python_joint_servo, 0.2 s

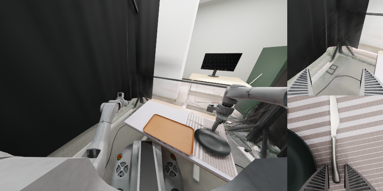R joints 2 -68 -107 -65 23 -38 66, 232 -563 21, -1 0 -100, 71 -70 -1, 36. L joints 69 0 0 -103 -1 54 0, 506 219 126, 90 -2 -43, -1 -100 2, 119. Base. Camera -244 25 580, 89 0 -45, 0 -100 0
right.servo_j([0.035, -1.187, -1.867, -1.131, 0.399, -0.663, 1.158])
right.gripper.move(0.036)
left.servo_j([1.197, -0.004, 0.005, -1.790, -0.018, 0.942, 0.002])
left.gripper.move(0.119)
base.move(0.000, 0.000, 0.000)

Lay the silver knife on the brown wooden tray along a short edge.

right.servo_j([0.070, -1.178, -1.937, -1.124, 0.448, -0.650, 1.138])
right.gripper.move(0.038)
